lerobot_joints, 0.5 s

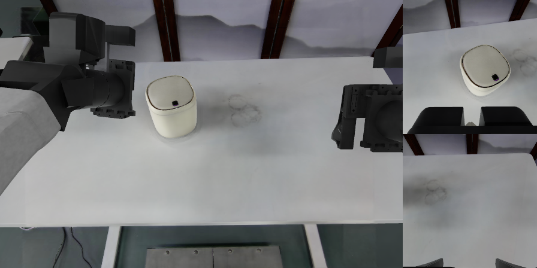R joints -1 72 71 -41 -1 0, 335 -251 227, 73 1 -68, 0 -100 -1, 74. L joints -9 91 85 -38 -1 0, 415 184 218, 71 -10 -70, -15 -99 -1, 0. Camera 59 19 621, 59 3 -81, 1 -100 -3
{"right_j1.pos": -0.7, "right_j2.pos": 72.2, "right_j3.pos": 70.7, "right_j4.pos": -41.5, "right_j5.pos": -1.1, "right_j6.pos": 0.2, "right_grip.pos": 100, "left_j1.pos": -9.0, "left_j2.pos": 91.4, "left_j3.pos": 85.4, "left_j4.pos": -38.3, "left_j5.pos": -0.7, "left_j6.pos": -0.2, "left_grip.pos": 0}

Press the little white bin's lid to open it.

{"right_j1.pos": -0.7, "right_j2.pos": 72.2, "right_j3.pos": 70.7, "right_j4.pos": -41.5, "right_j5.pos": -1.1, "right_j6.pos": 0.2, "right_grip.pos": 100, "left_j1.pos": -13.8, "left_j2.pos": 108.6, "left_j3.pos": 99.4, "left_j4.pos": -36.6, "left_j5.pos": -0.6, "left_j6.pos": -0.5, "left_grip.pos": 0}
